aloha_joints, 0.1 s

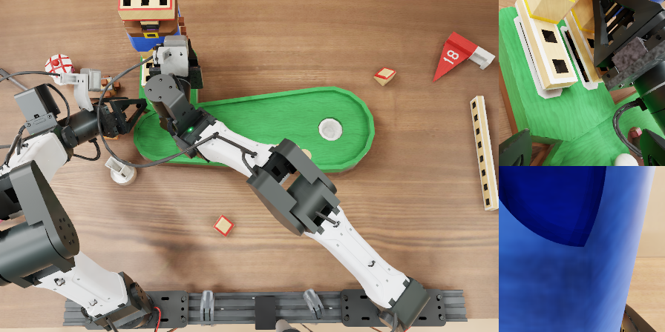R joints 49 154 115 29 48 7, 534 175 117, 99 2 -11, 1 -100 -3, 43. L joints 23 106 55 -4 60 8, 410 268 98, 60 -68 -41, -35 -69 63, 72. Camera 32 22 907, 28 1 -96, -1 -100 -1
[0.397, 1.859, 0.954, -0.070, 1.041, 0.148, 0.72, 0.859, 2.683, 2.014, 0.514, 0.830, 0.128, 0.43]

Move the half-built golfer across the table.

[0.397, 1.859, 0.954, -0.070, 1.041, 0.148, 0.71, 0.853, 2.686, 2.011, 0.520, 0.817, 0.132, 0.31]
